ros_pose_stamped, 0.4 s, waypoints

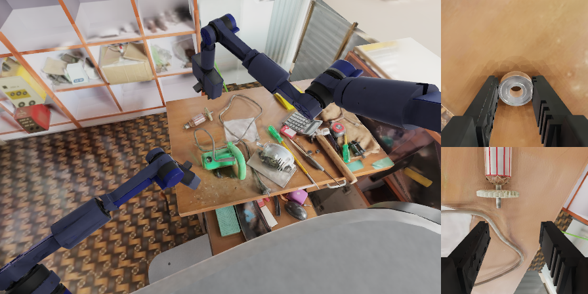R 687 -231 165, 24 -2 -97, 95 21 23, 34. L 418 -42 17, 16 -22 -96, -80 -60 0, 21. Base. Head -22 56. Camera 43 -29 765, 52 -21 -83, -38 -93 0
right_pose: {position: {x: 0.6866, y: -0.2307, z: 0.1653}, orientation: {x: 0.626, y: 0.770, z: 0.070, w: 0.101}}
right_gripper: {position: 0.0341}
left_pose: {position: {x: 0.4185, y: -0.0423, z: 0.0173}, orientation: {x: 0.886, y: -0.444, z: 0.120, w: 0.063}}
left_gripper: {position: 0.0211}
base: {forward: 0.0000, left: 0.0000, turn_left: 0.000}
head: {pan: -0.384, tilt: 0.978}

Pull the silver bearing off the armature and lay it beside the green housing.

right_pose: {position: {x: 0.6867, y: -0.2309, z: 0.1656}, orientation: {x: 0.626, y: 0.770, z: 0.070, w: 0.101}}
right_gripper: {position: 0.0336}
left_pose: {position: {x: 0.4193, y: -0.0442, z: 0.0155}, orientation: {x: 0.885, y: -0.445, z: 0.123, w: 0.062}}
left_gripper: {position: 0.0000}
head: {pan: -0.384, tilt: 0.977}
